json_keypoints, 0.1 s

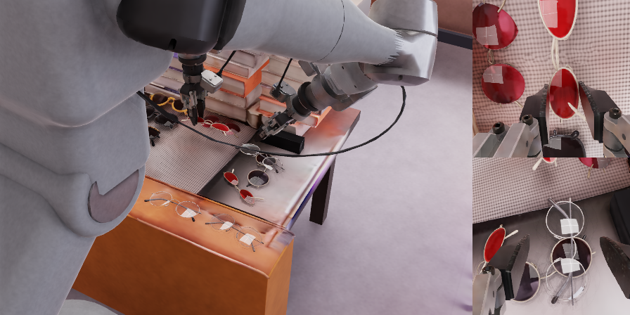R 525 -21 85, -1 60 -80, 98 -14 -12, 63. L 518 182 58, 0 -3 -100, -100 -7 0, 25. Camera -392 -536 864, 65 43 -63, 55 -83 1
{"right": {"points": [527.0, -92.2, 181.7, 484.4, -14.9, 90.3, 566.3, -26.5, 80.3]}, "left": {"points": [517.6, 185.1, 177.9, 495.6, 180.4, 57.9, 540.6, 183.3, 58.0]}}

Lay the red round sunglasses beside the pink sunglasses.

{"right": {"points": [530.7, -92.5, 181.5, 487.7, -16.4, 89.2, 570.2, -27.7, 79.6]}, "left": {"points": [517.4, 187.7, 142.0, 502.5, 186.9, 22.0, 533.7, 188.9, 22.1]}}
